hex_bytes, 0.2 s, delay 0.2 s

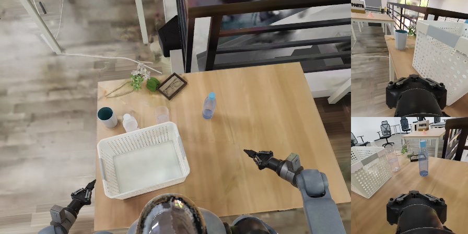R 290 1092 331, -62 54 56, 72 14 68, 0. L -386 1167 215, 31 50 81, 95 -13 -28, 0. Camera 1250, -2 91 41, 100 2 0

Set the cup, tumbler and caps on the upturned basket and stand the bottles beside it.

7F273593184580880DFFF7E282081F7BB8027FFFFF
